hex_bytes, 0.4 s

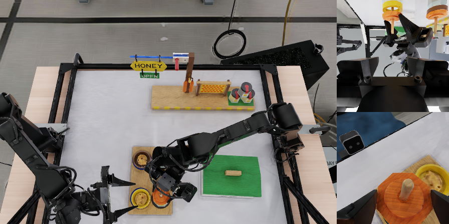R -14 895 116, -41 71 -57, -81 0 58, 56. L -98 792 99, 95 27 16, -16 -1 99, 59. Camera 1000, 1 90 43, 100 -1 0

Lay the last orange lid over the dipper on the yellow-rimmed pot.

7C17FF8378008008006E08008008008008008003EC
